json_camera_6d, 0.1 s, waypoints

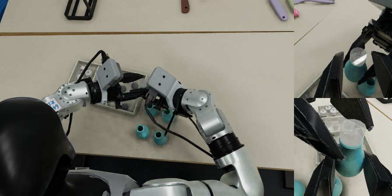R -2 -22 729, -74 -22 64, 47 -84 26, 29. L -12 -35 694, 92 -19 33, 33 84 -44, 33. Camera 742, -18 -37 -91
{"right": {"position": [-0.002, -0.022, 0.729], "rotation": [-0.479, -0.496, -0.724, 0.472, -0.841, 0.264], "gripper": 0.029}, "left": {"position": [-0.012, -0.035, 0.694], "rotation": [0.194, -0.512, -0.837, 0.331, 0.837, -0.436], "gripper": 0.033}}

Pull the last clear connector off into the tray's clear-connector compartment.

{"right": {"position": [-0.002, -0.022, 0.728], "rotation": [-0.480, -0.495, -0.724, 0.475, -0.841, 0.260], "gripper": 0.000}, "left": {"position": [-0.009, -0.037, 0.690], "rotation": [0.195, -0.495, -0.847, 0.326, 0.847, -0.420], "gripper": 0.033}}
